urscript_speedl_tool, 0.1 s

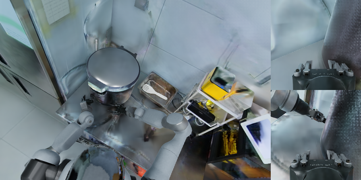R 23 1133 531, -78 52 35, 29 -20 94, 47. L -163 1138 631, -13 46 88, 95 -20 25, 46. Camera 1189, 18 83 53, 98 -21 0

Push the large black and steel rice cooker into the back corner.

speedl(in_tool([-0.002, 0.011, -0.001, 0.00, 0.00, 0.00]), a=5) # right
rq_move(127) # right
speedl(in_tool([0.009, 0.014, 0.008, 0.00, 0.00, 0.00]), a=5) # left
rq_move(128) # left
